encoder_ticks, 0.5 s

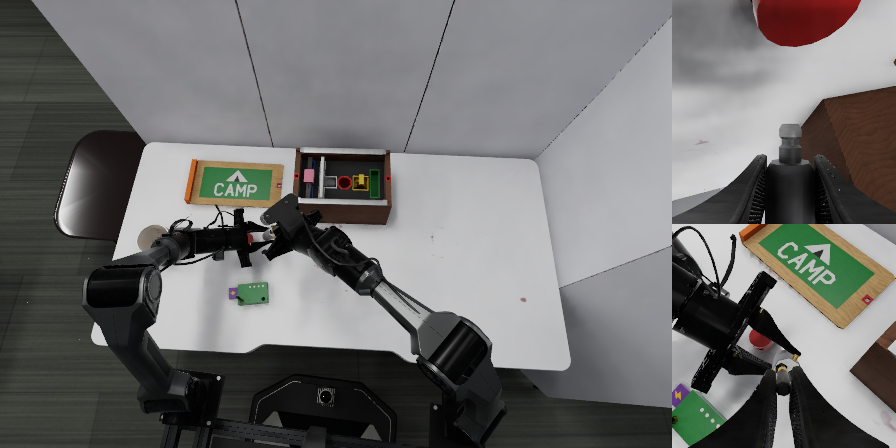R joints 52 117 -97 4 31 1, 351 130 214, 42 57 -70, 74 -66 -9, 7. L joints 7 115 -52 -85 50 -19, 381 183 69, 35 -72 -60, 93 23 27, 25. Camera 52 -18 996, 37 3 -93, 7 -100 0
2636,3376,950,2093,2401,2064,7,2124,3355,1457,1083,2612,1833,25

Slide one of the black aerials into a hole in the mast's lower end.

2641,3409,950,2095,2380,2064,0,2124,3356,1457,1082,2612,1833,0
